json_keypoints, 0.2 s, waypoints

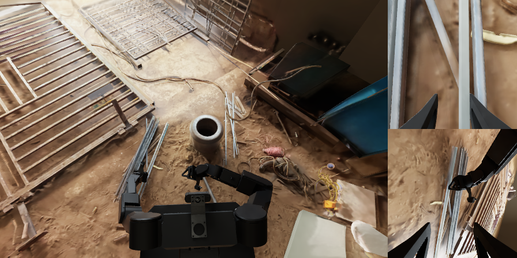R 349 46 290, 4 79 -61, 4 61 79, 49. L 466 356 44, 49 -15 -86, -29 -96 0, 35. Camera -111 28 1559, 53 -3 -85, -5 -100 0
{"right": {"points": [345.0, -48.6, 364.1, 348.1, 24.9, 263.2, 350.6, 67.2, 317.8]}, "left": {"points": [407.9, 374.6, 147.5, 458.3, 329.9, 44.4, 474.6, 382.7, 44.3]}}

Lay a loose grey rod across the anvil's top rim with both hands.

{"right": {"points": [344.8, -48.6, 364.1, 347.9, 24.6, 262.8, 350.4, 67.6, 318.2]}, "left": {"points": [405.5, 371.5, 142.7, 457.9, 335.3, 39.3, 468.8, 371.6, 39.0]}}
